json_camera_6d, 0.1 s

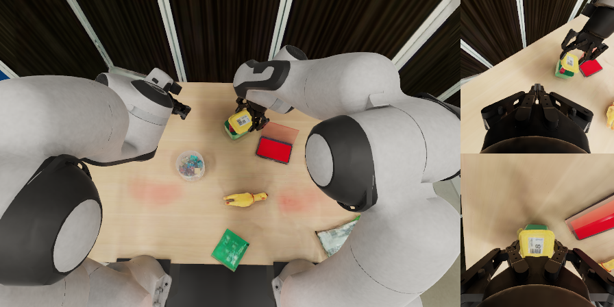R 52 -121 947, -38 44 81, 55 81 -19, 72. L -151 -150 867, 43 -2 90, 73 60 -33, 1. Camera 898, 1 -37 -93
{"right": {"position": [0.052, -0.121, 0.947], "rotation": [0.744, -0.378, 0.552, 0.551, 0.813, -0.186], "gripper": 0.072}, "left": {"position": [-0.151, -0.150, 0.867], "rotation": [0.535, -0.801, -0.270, 0.729, 0.599, -0.333], "gripper": 0.001}}

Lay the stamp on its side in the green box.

{"right": {"position": [0.047, -0.122, 0.949], "rotation": [0.742, -0.378, 0.554, 0.552, 0.813, -0.184], "gripper": 0.060}, "left": {"position": [-0.150, -0.150, 0.867], "rotation": [0.535, -0.800, -0.271, 0.728, 0.600, -0.333], "gripper": 0.000}}
